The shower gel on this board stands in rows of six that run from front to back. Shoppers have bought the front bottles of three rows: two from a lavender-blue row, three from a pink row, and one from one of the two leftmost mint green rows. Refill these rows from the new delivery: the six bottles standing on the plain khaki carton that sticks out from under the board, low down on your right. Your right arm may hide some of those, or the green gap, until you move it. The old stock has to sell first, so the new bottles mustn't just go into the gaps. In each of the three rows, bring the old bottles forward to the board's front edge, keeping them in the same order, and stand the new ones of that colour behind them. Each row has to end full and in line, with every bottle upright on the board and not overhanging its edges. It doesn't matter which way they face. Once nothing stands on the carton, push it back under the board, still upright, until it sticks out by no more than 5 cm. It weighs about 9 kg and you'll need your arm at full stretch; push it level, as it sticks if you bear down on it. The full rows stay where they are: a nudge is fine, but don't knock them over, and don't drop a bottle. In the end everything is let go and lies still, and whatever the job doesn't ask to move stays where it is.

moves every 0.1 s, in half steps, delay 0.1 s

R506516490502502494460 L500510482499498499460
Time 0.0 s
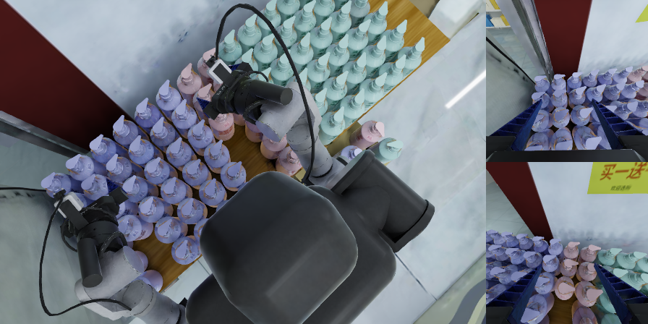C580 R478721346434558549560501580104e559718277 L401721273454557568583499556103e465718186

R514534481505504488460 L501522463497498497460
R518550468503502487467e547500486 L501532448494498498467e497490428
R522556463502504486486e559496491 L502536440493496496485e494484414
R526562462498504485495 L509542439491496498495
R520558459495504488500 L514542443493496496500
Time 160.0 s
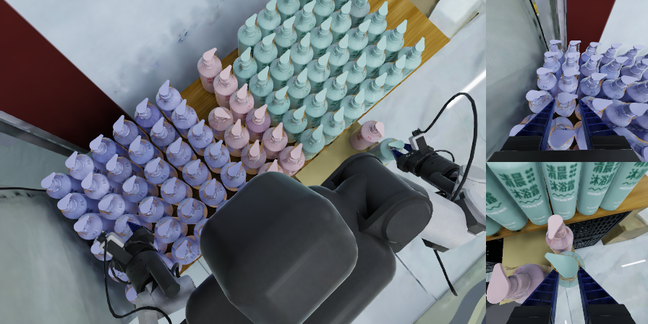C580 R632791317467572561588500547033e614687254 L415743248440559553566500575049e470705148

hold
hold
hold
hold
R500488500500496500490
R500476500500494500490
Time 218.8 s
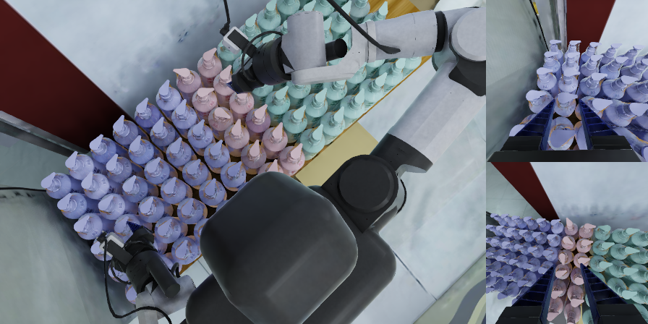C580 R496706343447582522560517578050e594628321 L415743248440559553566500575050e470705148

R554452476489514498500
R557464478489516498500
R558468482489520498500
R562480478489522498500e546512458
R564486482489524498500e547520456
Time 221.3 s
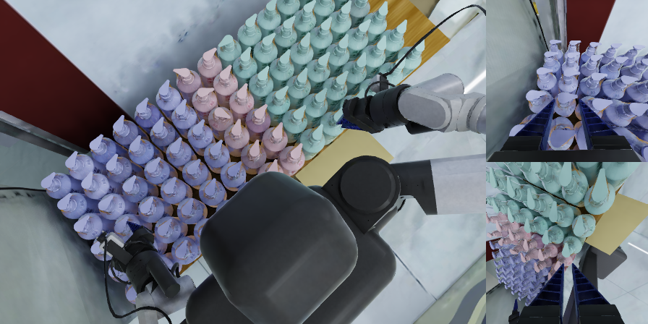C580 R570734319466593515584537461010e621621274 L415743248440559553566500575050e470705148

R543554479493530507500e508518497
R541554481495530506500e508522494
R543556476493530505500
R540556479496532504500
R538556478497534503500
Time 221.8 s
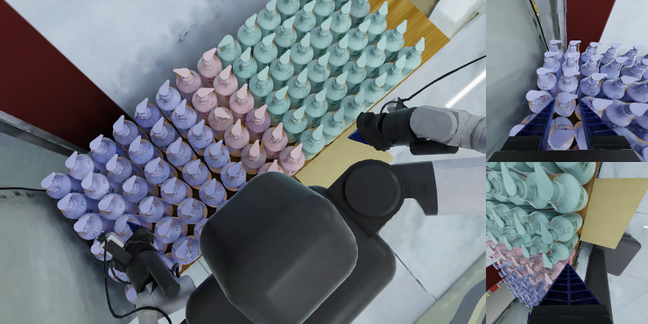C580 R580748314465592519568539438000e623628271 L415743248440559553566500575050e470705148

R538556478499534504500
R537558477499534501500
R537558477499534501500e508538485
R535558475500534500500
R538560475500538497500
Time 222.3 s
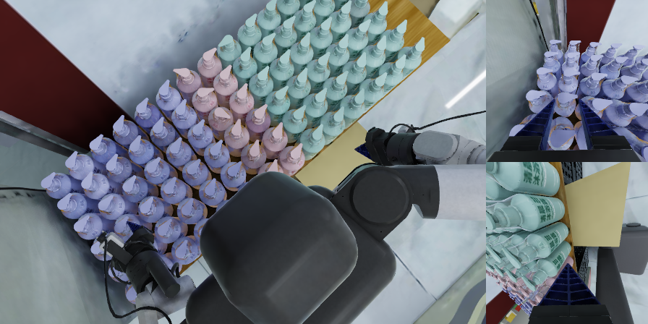C580 R590763308471591528545539420000e626637266 L415743248440559553566500575050e470705148

R534558474500536497500
R534558474500538497500
R519536485499522499500
R519536485497522497500
R529550483500534494500
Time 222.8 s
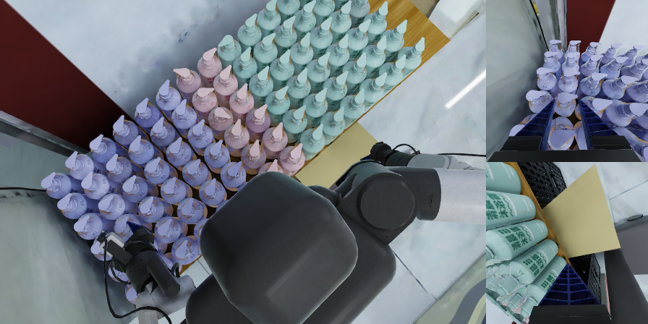C580 R597775302481592534523538410000e627646263 L415743248440559553566500575050e470705148

R532560473498538493500
R530562473497538495500
R518536486498520496500
R518536486498522496500
R527552481498534493500e492552482
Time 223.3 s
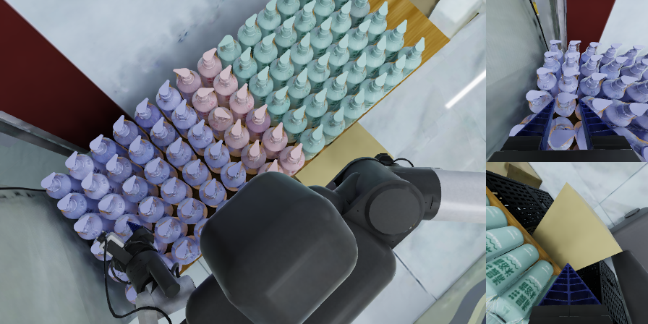C580 R605788297497593536496536407000e626657262 L415743248440559553566500575050e470705148

R528562474497538492500
R528562477495536493500
R515538489497520495500
R516538488497520495500
R522554482495530493500
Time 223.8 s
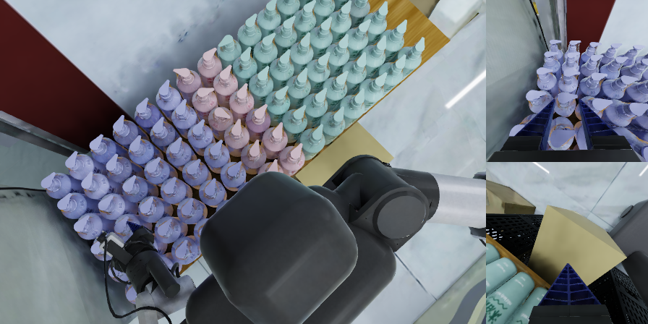C580 R612801292513594532472534410000e624670260 L415743248440559553566500575050e470705148

R526564477494534492500
R523564483493534493500e471562490
R523566483493532493500e467562492
R523566486495530493500
R514540494498516496500
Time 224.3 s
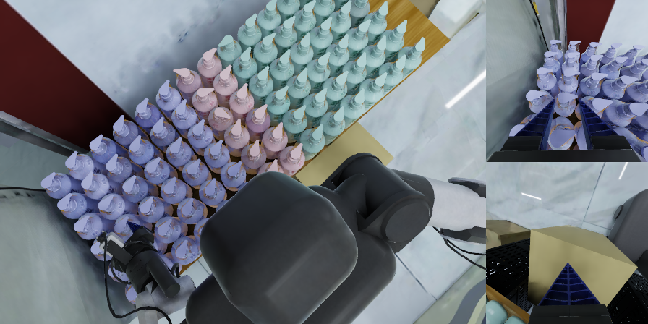C580 R618817286526594520448531420000e617684259 L415743248440559553566500575050e470705148

R509540492497514497500
R513558488494520498500
R511568491494520498500
R512560492496516496500
R508544494497510497500
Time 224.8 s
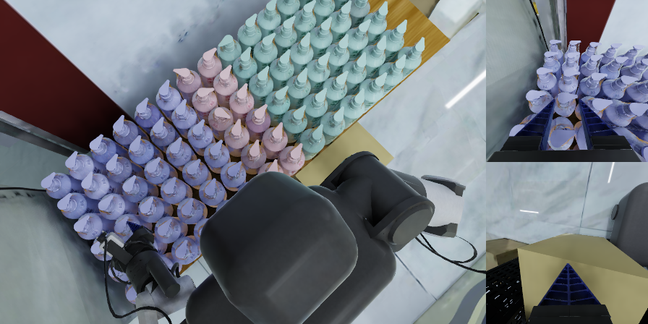C580 R622830284532594511437529428000e608696262 L415743248440559553566500575050e470705148

R504536496497508497500
R505532497499508499500
R501530499499506499500
R503522497
R499518499500502500500
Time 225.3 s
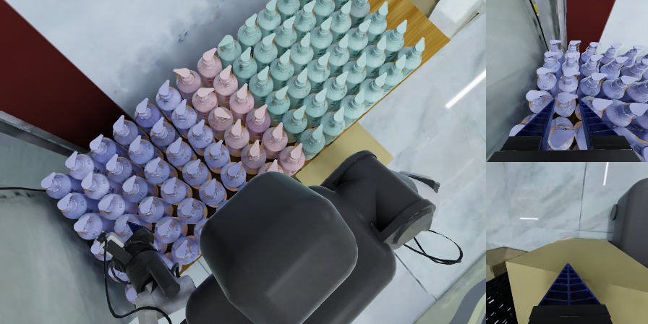C580 R624839282534594507432529432000e599705265 L415743248440559553566500575050e470705148

R500516497499504501500
R500512500
R499510501
R499512499499502499500
R499514499
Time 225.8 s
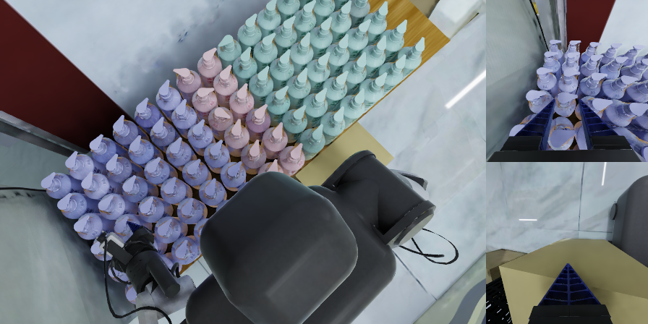C580 R624842282534594505431529434000e594709267 L415743248440559553566500575050e470705148

R497512500
R499506499
hold
R496502502
hold
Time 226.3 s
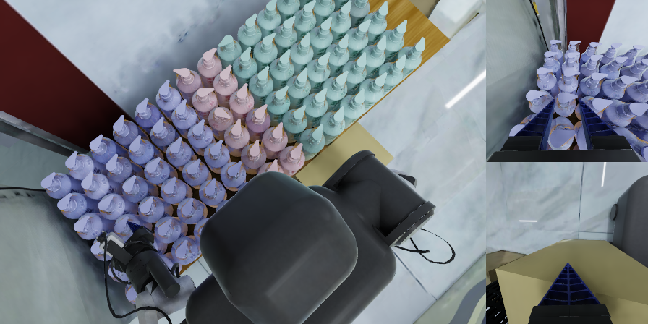C580 R624844282534594505431529434000e589711268 L415743248440559553566500575050e470705148

R497502500
R496500499
hold
hold
R507498501
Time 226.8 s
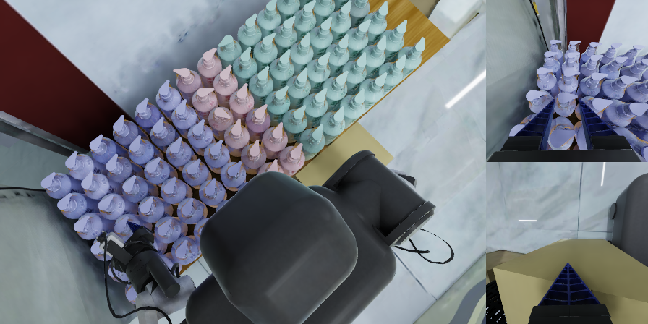C580 R623844282534594505430528434000e589711268 L415743248440559553566500575050e470705148

R506500500
hold
R494502500
R494502500
hold
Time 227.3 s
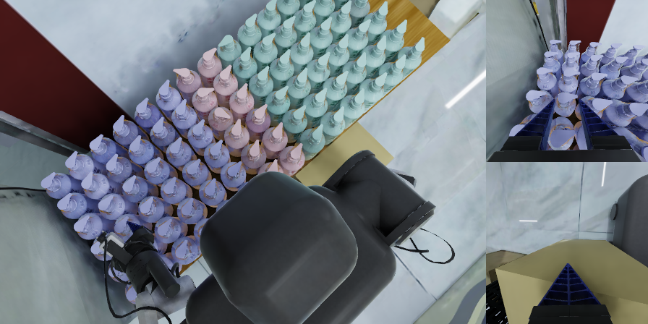C580 R624844282534594505430529434000e589711269 L415743248440559553566500575050e470705148

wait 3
R496500504
R491502510
R483504519503498503500
R480506522503498505500
R469508526503500508500
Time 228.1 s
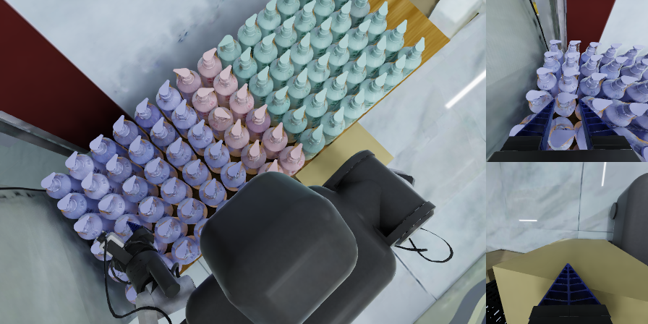C580 R623844283534594505430528434000e588711269 L415743248440559553566500575050e470705148

R461510532503498508500
R454508537505496510500
R447508541508496512500
R442508545509496514500
R438510546508498515500
